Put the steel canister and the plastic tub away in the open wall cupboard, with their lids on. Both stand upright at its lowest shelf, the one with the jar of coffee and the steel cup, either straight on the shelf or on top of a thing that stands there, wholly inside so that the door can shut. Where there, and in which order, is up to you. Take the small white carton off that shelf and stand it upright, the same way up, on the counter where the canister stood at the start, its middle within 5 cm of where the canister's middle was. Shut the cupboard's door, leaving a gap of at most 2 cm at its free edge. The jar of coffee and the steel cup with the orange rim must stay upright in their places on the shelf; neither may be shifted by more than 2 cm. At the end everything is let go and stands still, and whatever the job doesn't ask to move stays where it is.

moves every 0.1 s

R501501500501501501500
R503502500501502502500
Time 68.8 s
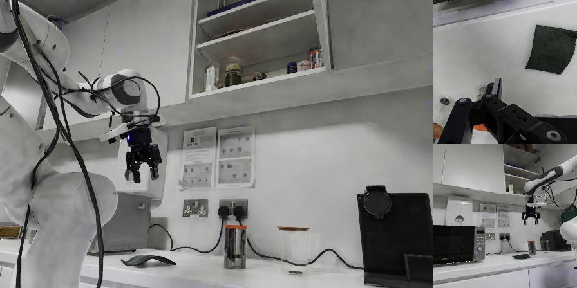C485 R448473477523596519426504568088e391432354

R507505501503506506500
R510507502505509509500
R515510503508514514500
R519512505510517516500
R522514505511519518500
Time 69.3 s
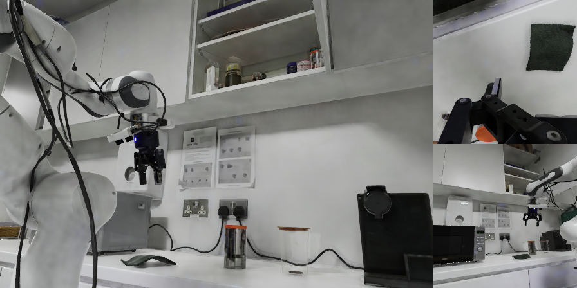C485 R452476477513597523436491576088e392431355

R523515506511520519500
R522515506511520519500
R522514506511520519500
R521514506511520519500
R522514506511521519500
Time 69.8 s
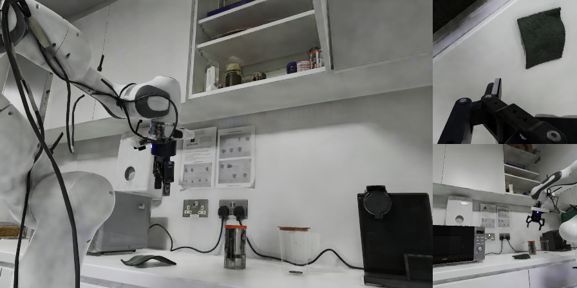C485 R460481478497594534460468586088e393429357

R522514505511521519500
R522513505511521519500
R522513505511521519500
R522513505511521519500
R523513505510521519500
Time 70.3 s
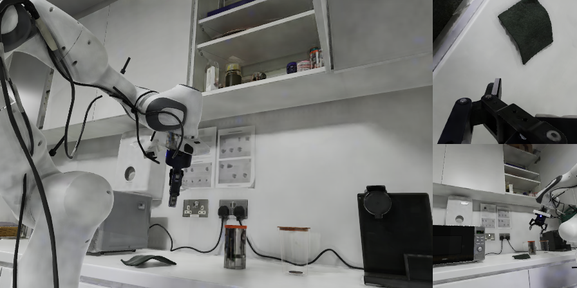C485 R468487479486587548490450586088e395426360

R523513505510521519500
R523513505510521519500
R524513505510521519500
R524514504510521519500
R524513504510521520500
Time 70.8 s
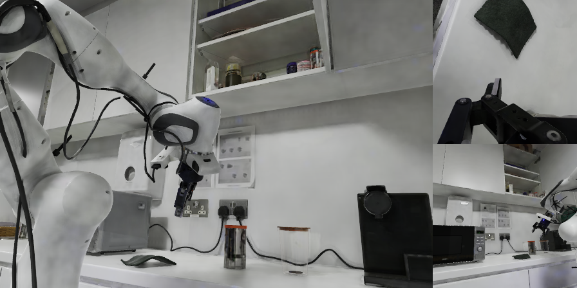C485 R476492480480575563523441578088e399424362

R524513503510521520500
R524513503510521520500
R524513504510521520500
R524513504510521519500
R523513505510521519500
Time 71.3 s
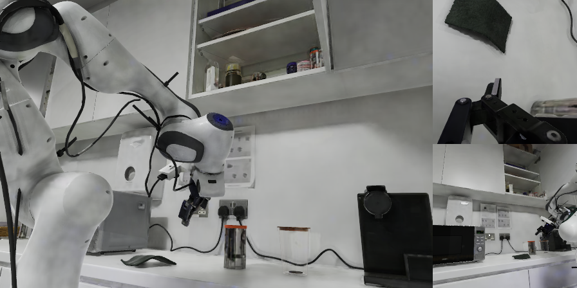C485 R485496481482561577554441560088e405421364

R523513506510520519500
R523513505510519519500e520491510
R524514505510519519500e521491512
R525515504510519518500
R526515504509519518500
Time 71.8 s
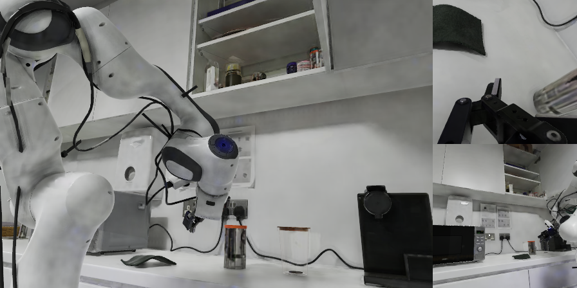C485 R493501482489546588580452536088e411418368

R526515504509519518500
R526515504509519517500
R526515504509519517500
R526515503509519517500
R527515503509519517500
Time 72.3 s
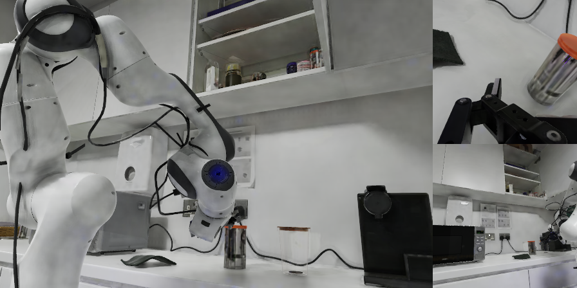C485 R501506483501534594595469509088e419415372

R527515503509519517500
R520510502507514512500
R518508503507512511500
R517505504507510510500
R518503504508510509500
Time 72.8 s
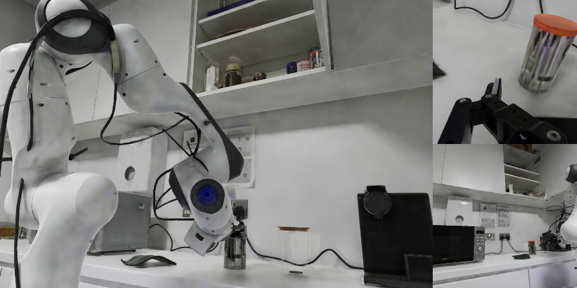C485 R507511483514528595599486490088e425414377

R516502503506508507500
R515501503506507506500
R514500504505507506500
R514500504506507506500
R512499504505506505500
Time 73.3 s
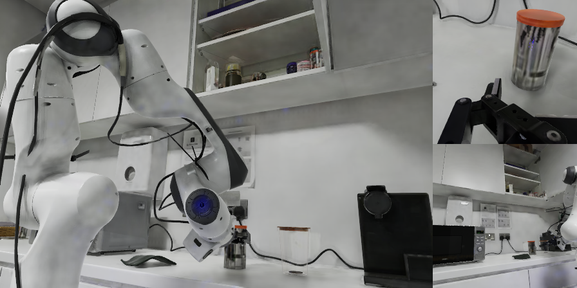C485 R511513483520524595598495481088e427413381

R511499504505505504500
R511498504504505504500
R510497503504504503500
R508496503503503502500
R507495503503502501500
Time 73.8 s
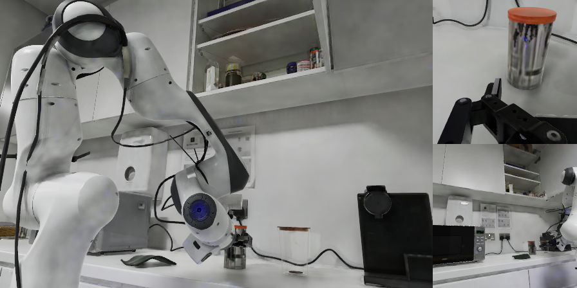C485 R512514483523523594597499476088e429413383

R506495503503501501500
R505495503503501500500
R505495503
R504496502
R503497502
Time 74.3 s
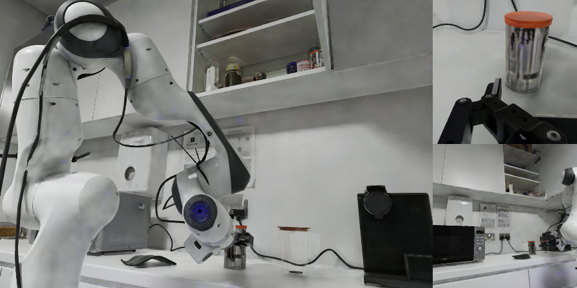C485 R513513484524521595597500476088e429413383

R501499501
hold
hold
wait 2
R500500502
R500501505
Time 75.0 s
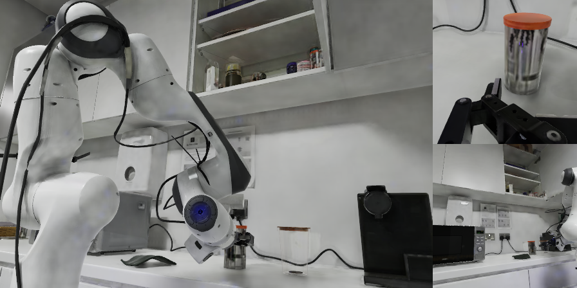C485 R514513484524521595597500475088e430412384

R501503514
R502504522
R503507532
R504509540
R505510544
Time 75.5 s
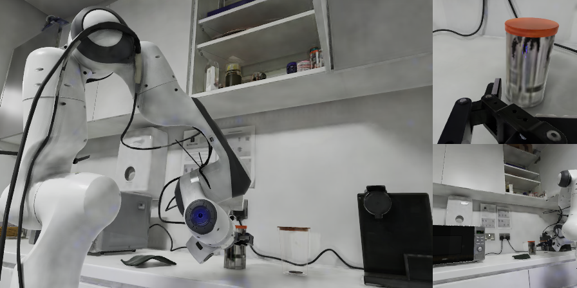C485 R515513493525519595597500474088e433412390

R507511543
R506510532
R507509527
R506506523
R506504522
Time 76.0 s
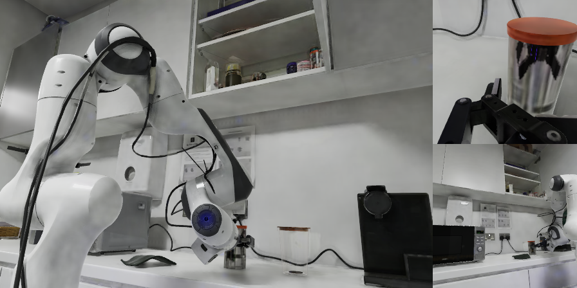C485 R517515504525520595597499475088e437412402

R503503518
R502503516
R502503514
R501503513
R501503512
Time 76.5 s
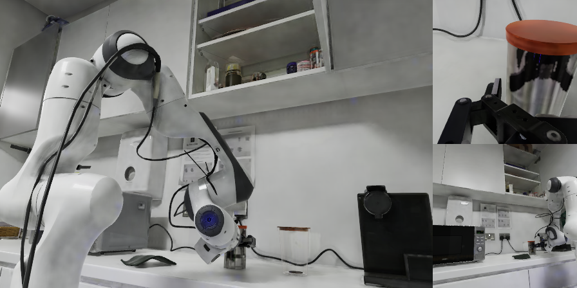C485 R519516509525520595597498475088e438413408

R500503511
R500502510
R500502510
R499501508
R499502506500500503500
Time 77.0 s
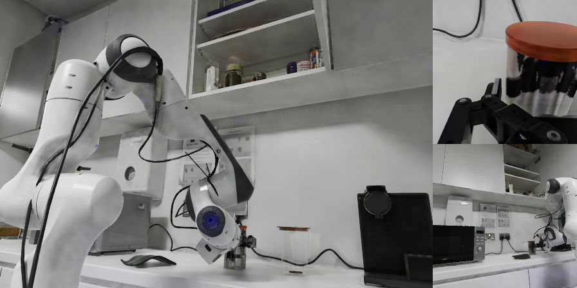C485 R519516512525520595597497475088e438413410

R498502504500500503500
R498502503500500503500
R497501502500500503500
R497501502500500503500
R498500502500500503500
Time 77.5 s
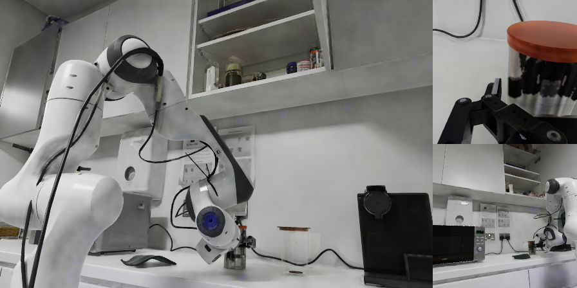C485 R519516513524520595597498476088e439413411

hold
hold
R502501498
R502501498
R501501498
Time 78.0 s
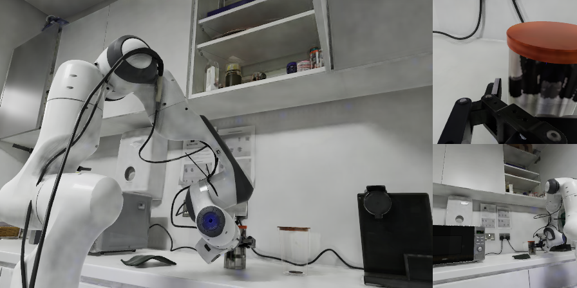C485 R519516513524520595597500475088e439413411

hold
hold
hold
R499501500499499500460
R499501500499499500460
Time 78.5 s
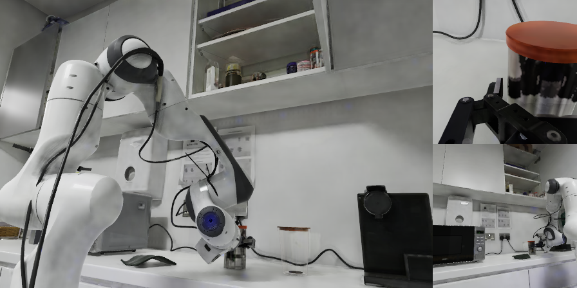C485 R519516513524520595597500475080e439413411

R499501500499499500460
R499500500499499500460
R499500500499499500460
R499500500499499500460
R499501499500500500460
